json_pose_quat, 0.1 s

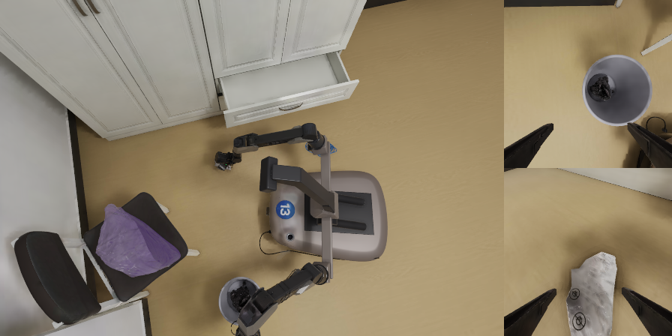R 482 -320 47, 45 -18 -88, -47 -88 -6, 86. L 237 575 379, 2 -7 -100, 25 -96 7, 95. Camera 250 305 1859, 2 -31 -95, -100 -5 0
{"right": {"position": [0.482, -0.320, 0.047], "rotation": [0.033, 0.938, -0.244, 0.246], "gripper": 0.086}, "left": {"position": [0.237, 0.575, 0.379], "rotation": [0.036, 0.991, 0.129, 0.006], "gripper": 0.095}}

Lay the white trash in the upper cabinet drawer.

{"right": {"position": [0.475, -0.317, 0.022], "rotation": [0.033, 0.938, -0.246, 0.242], "gripper": 0.087}, "left": {"rotation": [0.035, 0.991, 0.129, 0.007], "gripper": 0.096}}
